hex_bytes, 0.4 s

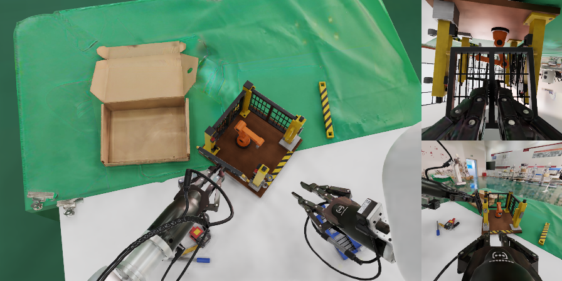R 226 881 172, -60 57 56, 68 0 74, 28. L 24 847 224, 57 30 76, -82 11 57, 8. Camera 988, 0 94 33, 100 0 0

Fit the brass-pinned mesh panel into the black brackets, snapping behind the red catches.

800800800800800800C438657C98248227D6900FFF
